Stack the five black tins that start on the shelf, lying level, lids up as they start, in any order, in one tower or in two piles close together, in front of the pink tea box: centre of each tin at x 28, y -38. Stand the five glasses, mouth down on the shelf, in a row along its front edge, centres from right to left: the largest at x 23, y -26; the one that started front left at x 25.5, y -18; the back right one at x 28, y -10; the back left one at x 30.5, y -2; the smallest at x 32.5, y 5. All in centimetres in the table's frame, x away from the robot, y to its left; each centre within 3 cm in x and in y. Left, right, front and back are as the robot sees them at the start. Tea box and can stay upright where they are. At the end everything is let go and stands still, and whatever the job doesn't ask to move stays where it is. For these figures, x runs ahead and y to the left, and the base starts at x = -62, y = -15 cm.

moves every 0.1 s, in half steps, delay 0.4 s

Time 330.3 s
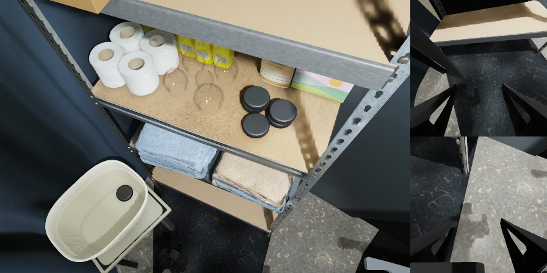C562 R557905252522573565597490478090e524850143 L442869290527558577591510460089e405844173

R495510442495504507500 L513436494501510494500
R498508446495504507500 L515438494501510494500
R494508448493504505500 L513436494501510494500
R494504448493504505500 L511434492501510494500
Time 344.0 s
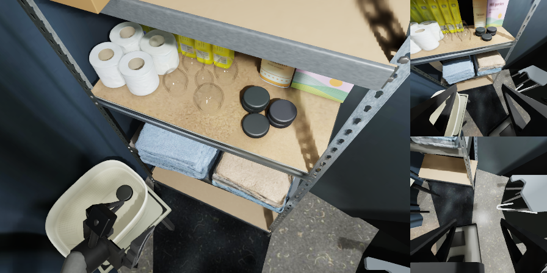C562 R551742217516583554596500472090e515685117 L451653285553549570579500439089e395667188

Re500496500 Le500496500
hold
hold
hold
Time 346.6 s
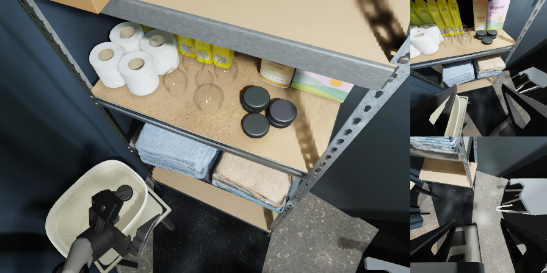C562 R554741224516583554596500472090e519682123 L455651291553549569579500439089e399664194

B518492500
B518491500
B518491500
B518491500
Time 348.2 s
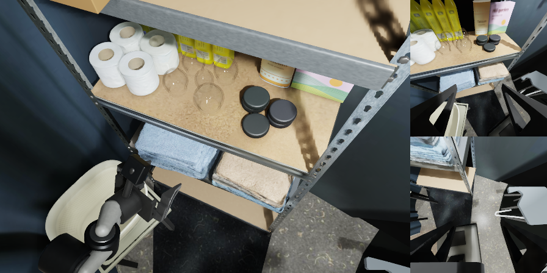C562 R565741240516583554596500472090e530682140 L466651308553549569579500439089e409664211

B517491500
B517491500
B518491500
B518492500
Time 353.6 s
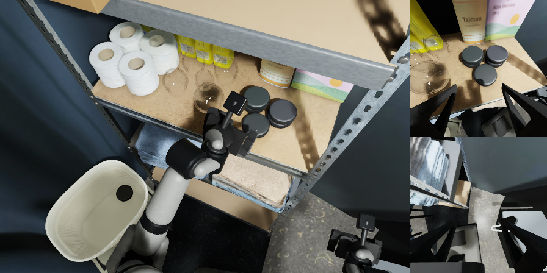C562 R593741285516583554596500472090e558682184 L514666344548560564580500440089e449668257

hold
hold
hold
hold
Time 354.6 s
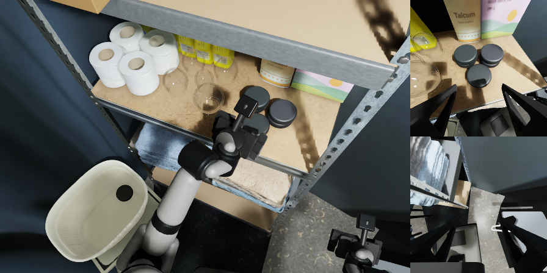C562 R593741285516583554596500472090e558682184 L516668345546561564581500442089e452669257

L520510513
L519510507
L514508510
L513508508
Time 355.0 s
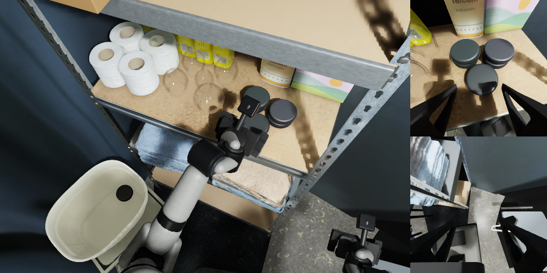C562 R593741285516583554596500472090e558682184 L518676351544562565582502443089e454669258

L515504508e516502502
L516500510e518502501
L517502508
L513510504
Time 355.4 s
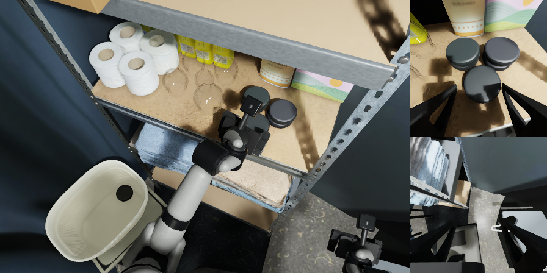C562 R593741285516583554596500472090e558682184 L520680352545562564582500443089e456670258

L510502502
L510496501
L508494501
L508494501
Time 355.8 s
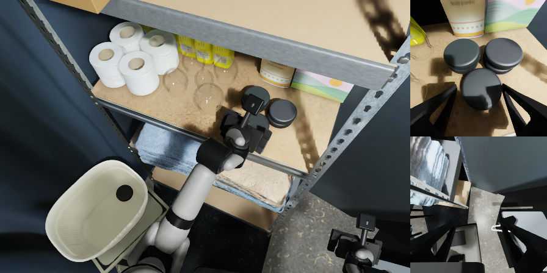C562 R593741285516583554596500472090e558682184 L522681354545562565582501443089e457670258

L508494499
L508494499
L506494499
L504494499
L502496500
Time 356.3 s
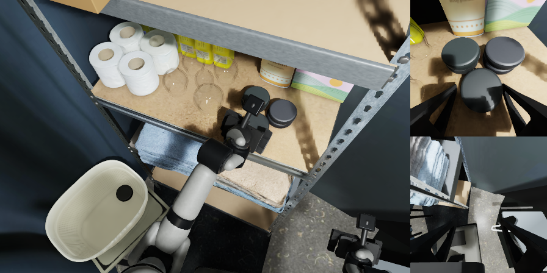C562 R593741285516583554596500472090e558682184 L522681354545562564582501442089e458670258

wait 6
L500498500500500500495
L500498500498500500495
L500498500498500500495
L498500500498500500495
L498500500500500502495
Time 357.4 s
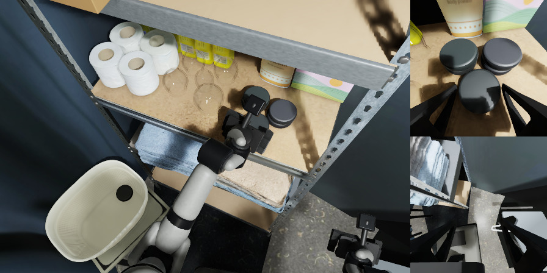C562 R593741285516583554596500472090e558682184 L523681354546561564581500442088e458670258

L498498500500498502495
L498498500500498500495
L498498500500500500495
L498498500500500502495
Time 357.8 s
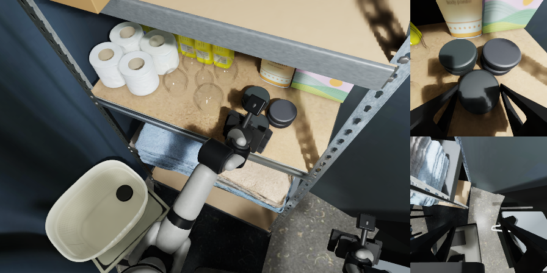C562 R593741285516583554596500472090e558682184 L523681354547561564581500441081e458670258

L498498500500498502495
L503490492500500500508
L508484483
L509478476
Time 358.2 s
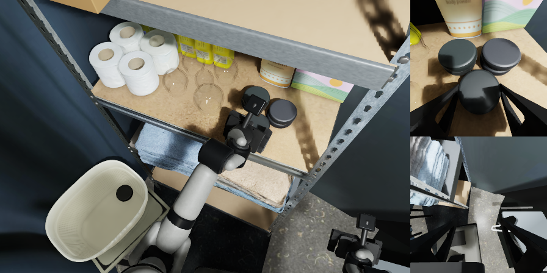C562 R593741285516583554596500472090e558682184 L523681354547561564581500441078e458670258

L508474473500498500500
L500466470500494500500
L499456466502492498500
L506450483501486496500e561514487
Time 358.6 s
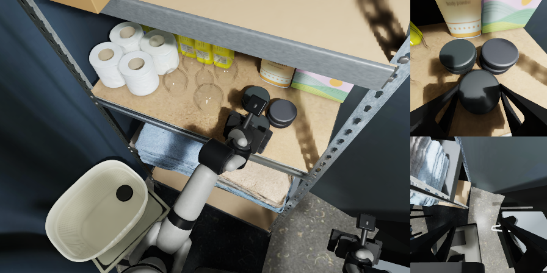C562 R593741285516583554596500472090e558682184 L523680352546562564581501442078e458670258

L514450498499480496500e584508496
L540446522501476496500
L559444542503472495500
L567460557502468498500
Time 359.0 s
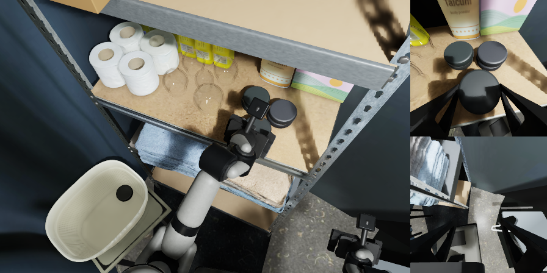C562 R593741285516583554596500472090e558682184 L522673347540563567585502448078e466672256

L576462562501468496500e641446512
L566482549501474496500e615452499
L556496534501484492500
L531524516499490496500
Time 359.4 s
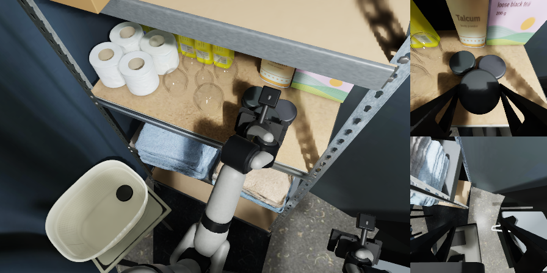C562 R593741285516583554596500472090e558682184 L531667354526563574594501466078e485670257

L509536507500494500500
L498530502
L498522502e517502479
L498508502e518498483
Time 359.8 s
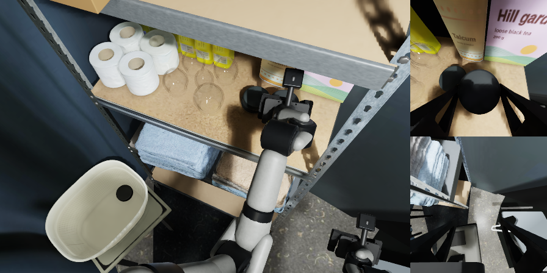C562 R593741285516583554596500472090e558682184 L542666361517562577598500478078e503663258

L508502499
L504500499
hold
hold
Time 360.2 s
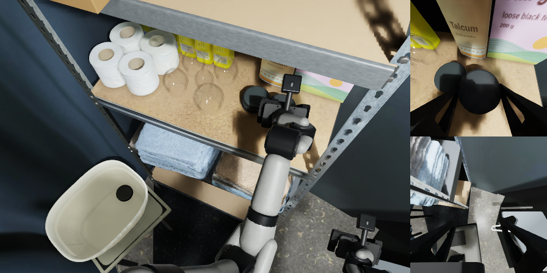C562 R593741285516583554596500472090e558682184 L541671362514561578598502481078e505664256

L504500499500500498514
L502500500500500498512
L502500500500500498509
L500496500
L500494500
L498496500
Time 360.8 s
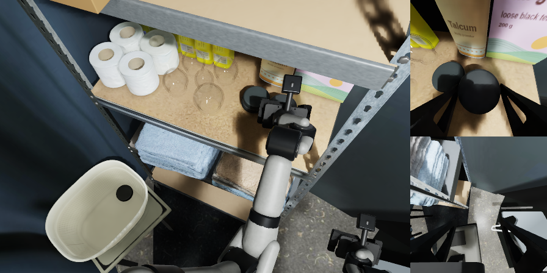C562 R593741285516583554596500472090e558682184 L541671362515562577598501480085e506664255

L497486492
L498478484
L496470474
L494472471
L494476471502498502500e518502473
L496480472504498499500e524502468
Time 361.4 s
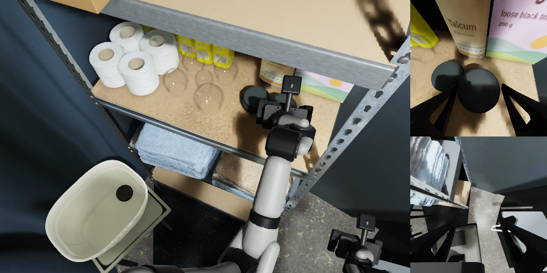C562 R593741285516583554596500472090e558682184 L541670360516561578598500480089e506664254

L499496480503496495500
L497508490506492497500
L493510493508490499500
L491506491508490501500
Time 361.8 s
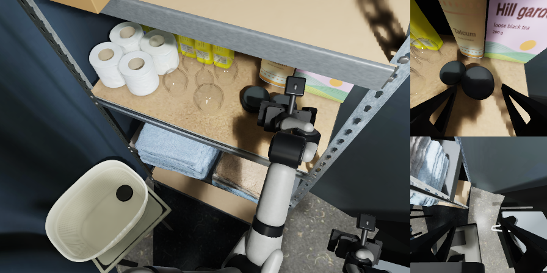C562 R593741285516583554596500472090e558682184 L541664355516559579598501480089e508666250

L491500495504494501500
L491496497e508496489
L492494499e509496493
L500496498
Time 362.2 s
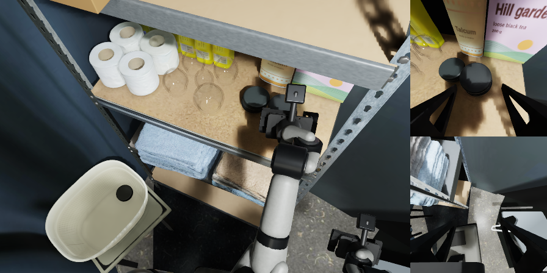C562 R593741285516583554596500472090e558682184 L541666353514555582599499485089e509667245

L500494500
L500494500
L498494500
L500496500
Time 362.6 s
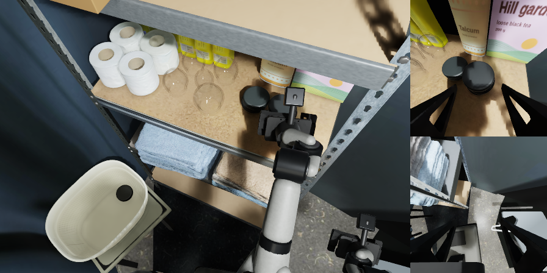C562 R593741285516583554596500472090e558682184 L540667353511555583599501486089e510667244

hold
hold
hold
L501516510
L503536520
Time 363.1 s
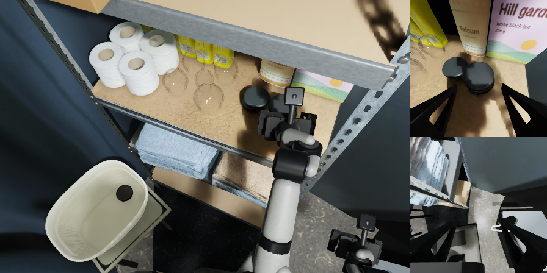C562 R593741285516583554596500472090e558682184 L540666353512555583599500486089e510667244

L504550524
L503546522
L505534518
L502522512
L503518510
L504516512
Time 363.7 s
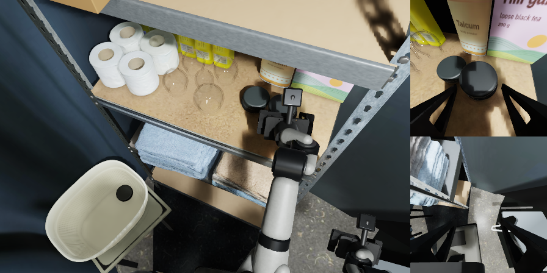C562 R593741285516583554596500472090e558682184 L541673357512554583599500486089e510668244

L501518510
L501512510
L501510510
L501512510
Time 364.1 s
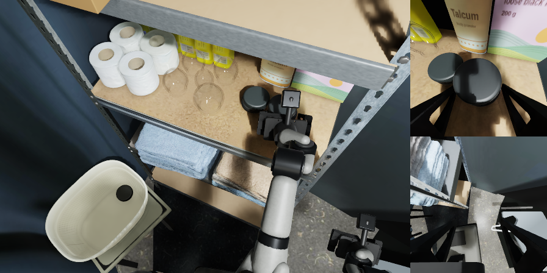C562 R593741285516583554596500472090e558682184 L541678359511555583599500486089e510668244

L503512508
L503506506
hold
hold
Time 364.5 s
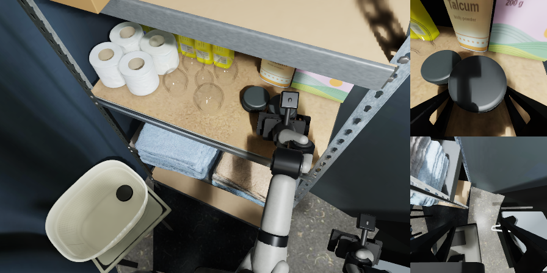C562 R593741285516583554596500472090e558682184 L541680360511555583599500486089e510667245

hold
hold
hold
hold
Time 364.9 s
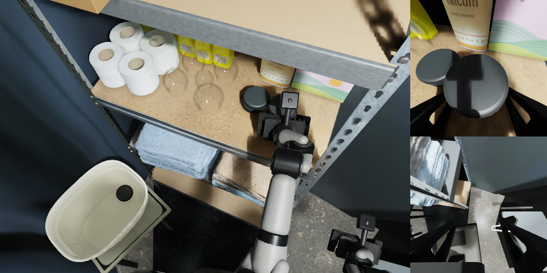C562 R593741285516583554596500472090e558682184 L541681361512555583599500486089e510667245

hold
L500498500500500500495
L498498500502500500495
L500498500502500500493
L498500498500500500493
L498500498500500500493
L500500498500500500493
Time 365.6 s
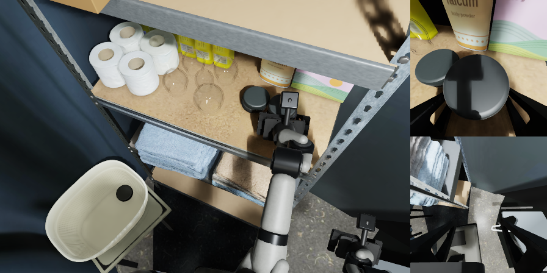C562 R593741285516583554596500472090e558682184 L542681361512554583599500486085e510667245

L500498500500500500495
L500496500500500500495
L509492493500500500506
L520486483
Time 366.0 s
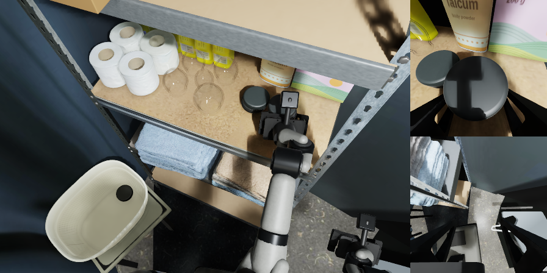C562 R593741285516583554596500472090e558682184 L542681361512554583599500486079e510667245

L515484476500506500500
L503480477500510500500
L495480481502518500500
L501482480500526502500
L506482485503532504500
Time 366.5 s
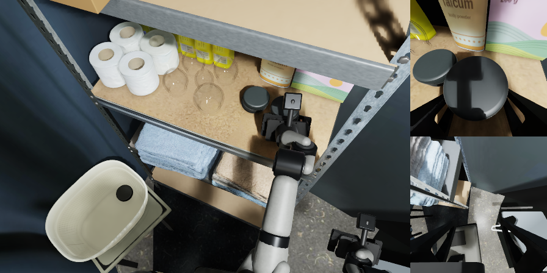C562 R593741285516583554596500472090e558682184 L544681358514555583599499484079e509668244

L511480490503534504500
L513486494502536502500
L514488498502536502500
L512494498502534502500
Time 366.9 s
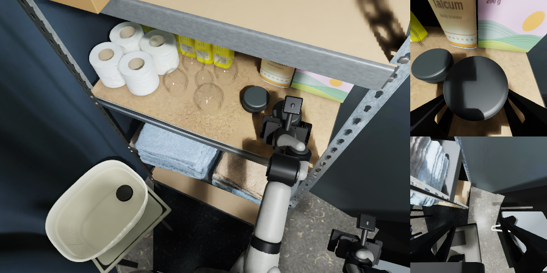C562 R593741285516583554596500472090e558682184 L545679355528555579595499468079e503672244

L516494498502534502500
L514496500502532502500
L513496504504530501500
L513502504504522501500
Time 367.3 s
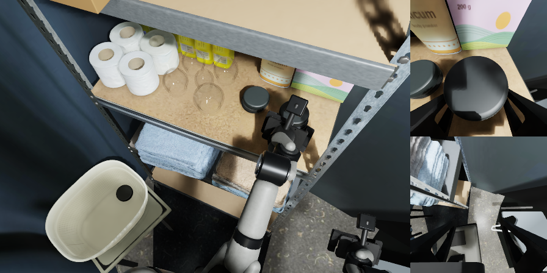C562 R593741285516583554596500472090e558682184 L549678353548555569583499444079e493674249

L509510503502516502500
L505512503502508502500
L499514506
L499506504
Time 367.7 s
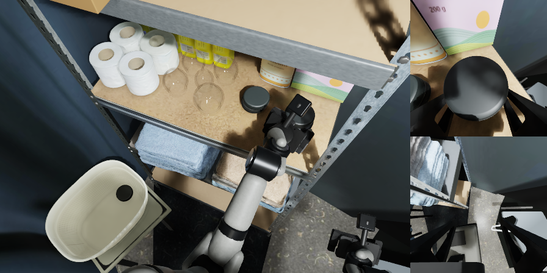C562 R593741285516583554596500472090e558682184 L553679352561555558569499428079e485673253

L496502503
L496500503
L496500503
L496500503
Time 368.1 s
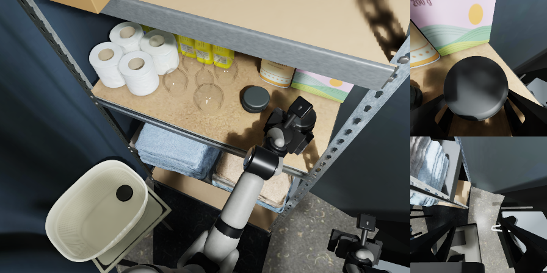C562 R593741285516583554596500472090e558682184 L554681352563554556566500425079e483673254

L496500503
L496500503
L496500503
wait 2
L498500500500500500514
L498500500500500500512
L500498500498500500509
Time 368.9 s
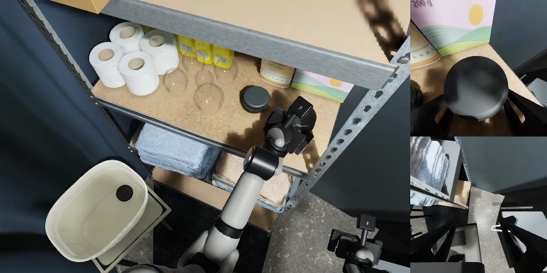C562 R593741285516583554596500472090e558682184 L554681352563554556566500425079e483673254

L502496500
L502494500
L502496498
hold
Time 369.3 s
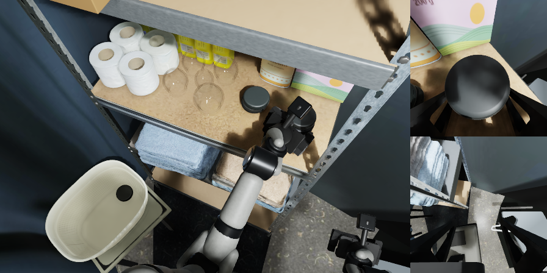C562 R593741285516583554596500472090e558682184 L553682353562554556567501425089e483673254

L495486493
L486476486
L476472477
L469478470500504502500
L457480468495506505500
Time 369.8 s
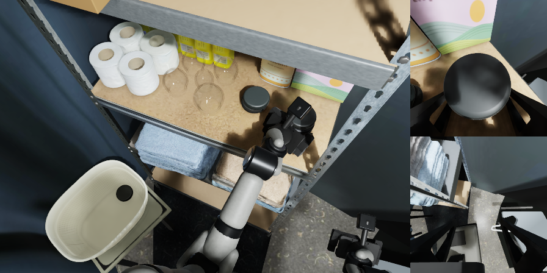C562 R593741285516583554596500472090e558682184 L553682352562555556567500426089e483674254

L447478469491508509500
L432464494490508514500
L420450522489510518500
L414446549487510522500
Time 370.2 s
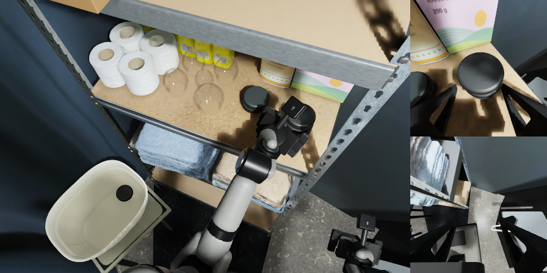C562 R593741285516583554596500472090e558682184 L546677348562557555567500425089e477673255

L420446562486512526500
L422456572484510527500
L426456576483508525500
L445462565489506520500
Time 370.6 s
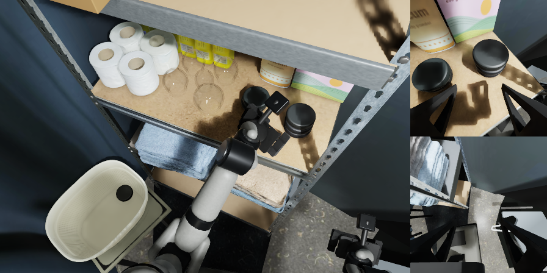C562 R593741285516583554596500472090e558682184 L531671350558568544561499421089e465665264

L461466550494508515500
L487478522497506507500
L497492505
L505500495
